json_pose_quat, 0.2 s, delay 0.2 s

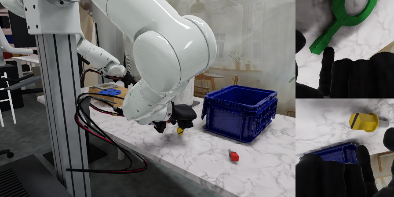R 341 -250 52, 53 49 -69, -68 73 -1, 31, tips -19 -136 198, -7 -171 192, -30 -138 94, -13 -136 83, 2 -128 80. L 633 385 19, -5 8 -100, 95 30 -2, 37, tips -39 143 189, -26 180 184, -29 139 86, -18 136 76, 1 130 70. Camera -291 -662 371, 70 65 -29, 68 -73 0
{"right": {"position": [0.341, -0.250, 0.052], "rotation": [0.366, -0.339, 0.855, 0.142], "gripper": 0.031, "thumb": [-0.019, -0.136, 0.198], "index": [-0.007, -0.171, 0.192], "middle": [-0.030, -0.138, 0.094], "ring": [-0.013, -0.136, 0.083], "little": [0.002, -0.128, 0.080]}, "left": {"position": [0.633, 0.385, 0.019], "rotation": [0.041, -0.590, -0.806, -0.018], "gripper": 0.037, "thumb": [-0.039, 0.143, 0.189], "index": [-0.026, 0.180, 0.184], "middle": [-0.029, 0.139, 0.086], "ring": [-0.018, 0.136, 0.076], "little": [0.001, 0.130, 0.070]}}

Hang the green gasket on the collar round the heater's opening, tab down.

{"right": {"gripper": 0.034, "thumb": [-0.018, -0.136, 0.198], "index": [-0.006, -0.170, 0.192]}, "left": {"position": [0.634, 0.379, 0.014], "rotation": [0.041, -0.590, -0.807, -0.013], "gripper": 0.025, "thumb": [-0.033, 0.149, 0.186], "index": [-0.022, 0.173, 0.181]}}
